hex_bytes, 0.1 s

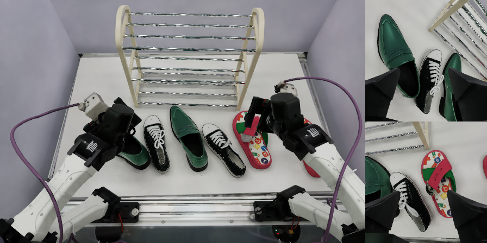R 259 741 440, -8 61 79, 97 21 -7, 88. L -209 725 416, -25 54 80, 77 -39 51, 87. Camera 948, 0 87 50, 100 0 0

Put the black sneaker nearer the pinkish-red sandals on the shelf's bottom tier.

74A7AA7FC8827FF7490007427DB80F8AF7A682A019
